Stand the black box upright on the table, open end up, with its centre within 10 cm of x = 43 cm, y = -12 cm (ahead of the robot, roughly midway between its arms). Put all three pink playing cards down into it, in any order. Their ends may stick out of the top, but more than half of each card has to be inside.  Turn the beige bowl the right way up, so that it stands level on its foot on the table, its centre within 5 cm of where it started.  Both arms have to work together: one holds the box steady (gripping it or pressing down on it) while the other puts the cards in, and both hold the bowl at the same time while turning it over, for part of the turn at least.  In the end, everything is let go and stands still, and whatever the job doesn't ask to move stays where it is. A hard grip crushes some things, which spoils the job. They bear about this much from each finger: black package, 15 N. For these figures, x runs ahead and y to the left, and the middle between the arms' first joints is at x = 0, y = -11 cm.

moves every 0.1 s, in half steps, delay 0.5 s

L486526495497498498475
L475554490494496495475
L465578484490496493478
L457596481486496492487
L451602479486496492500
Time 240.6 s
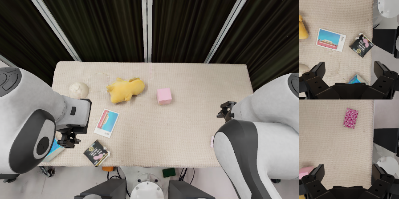C569 R561639279500600499496499400085e557554161 L438640280501600498497498400085e432555163

L451602482486498492500
L450600481485498494500
L450600481485498494500
L453598480486498495500
L452600477486498495500
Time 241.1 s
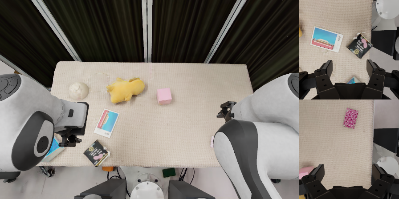C569 R561639279500600499496499400085e557554161 L434648278505600494500494400060e432553166

L452600475486498495500
L453600473486500495500
L456600468488500496500
L463600463490500497500
L467594461490502497500
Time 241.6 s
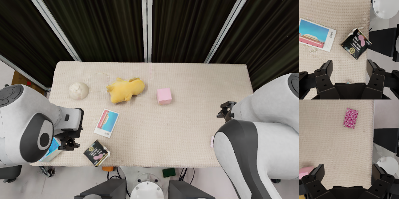C569 R561639279500600499496499400085e557554161 L426666275511598486504485401060e431549178

L475572467492502497500
L479562467494502498500
L484552471
L487548471
L488544472
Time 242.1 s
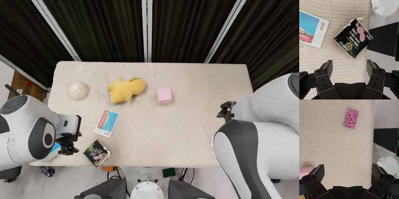C569 R561639279500600499496499400085e557554161 L420681271514597481506480402060e430547190

L489538475
L489534477
L491530479
L493528480498502496500
L493528480
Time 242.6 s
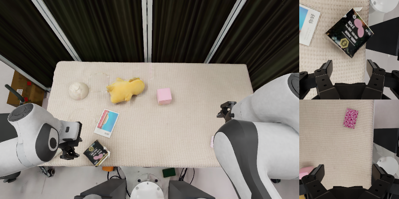C569 R561639279500600499496499400085e557554161 L418691266514597478506477403060e429546199

L493526480
L495522484
L497516488
L498512489
L499510492
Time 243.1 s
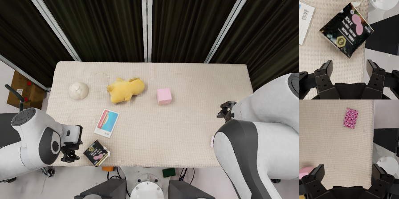C569 R561639279500600499496499400085e557554161 L417695264514596477505476403060e428546202

L499510492
L499510492
L499510492
L500510490
L500510490
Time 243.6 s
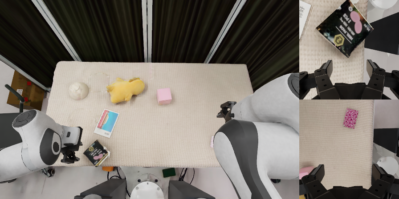C569 R561639279500600499496499400085e557554161 L416697263514596477505476403060e428546204

L499508492
L499506492
L499506494
L499506494
L499506494
L499506494
L499506494
L499506494
L499504494
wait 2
